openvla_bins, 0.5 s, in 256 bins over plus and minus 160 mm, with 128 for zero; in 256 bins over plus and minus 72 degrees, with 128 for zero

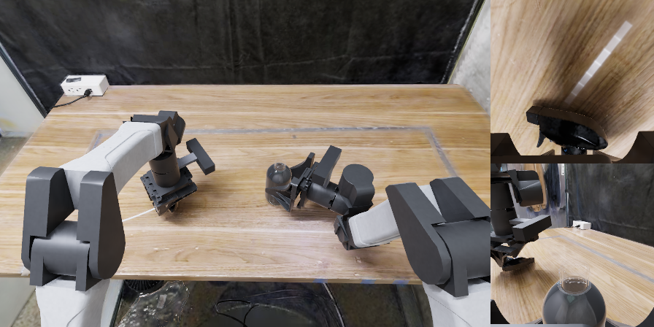R 74 49 743, -85 -38 37, 53 -63 56, 56. L -217 101 738, -6 58 82, 56 70 -45, 45. Camera 634, -2 -68 -73

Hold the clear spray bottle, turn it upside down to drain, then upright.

128 123 97 100 117 129 54 128 123 123 130 130 127 159
